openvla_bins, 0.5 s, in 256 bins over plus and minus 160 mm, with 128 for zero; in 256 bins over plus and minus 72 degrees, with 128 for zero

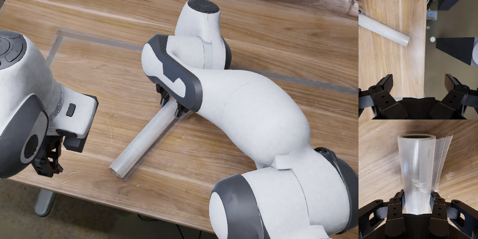R -20 -34 1113, -22 62 75, 77 58 -26, 38. L -219 52 797, 0 42 91, -22 88 -41, 85. Camera 1042, 0 -41 -91

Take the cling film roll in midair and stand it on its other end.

170 119 71 138 149 128 0 128 128 128 128 128 128 255
